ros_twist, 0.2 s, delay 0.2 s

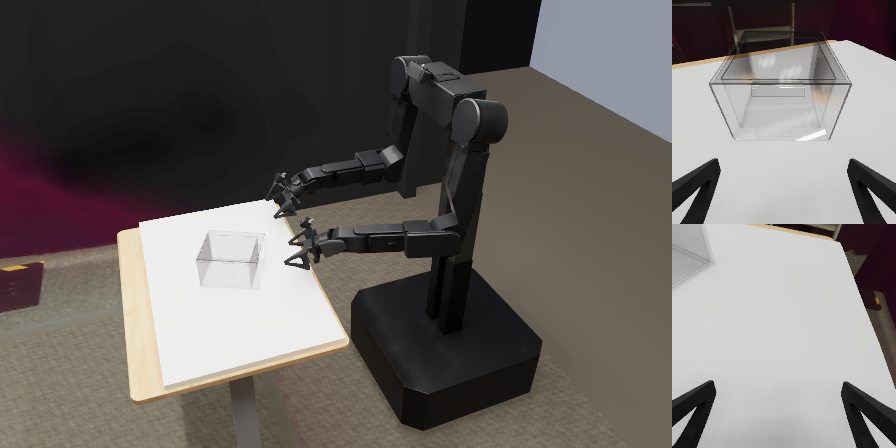R 606 -264 69, 84 -8 -53, -1 -99 14, 99. L 642 44 93, 85 -41 -34, -43 -90 0, 98. Base. Camera 1066 1463 1208, -31 -76 -56, -93 38 0

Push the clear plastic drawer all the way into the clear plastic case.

finished: true
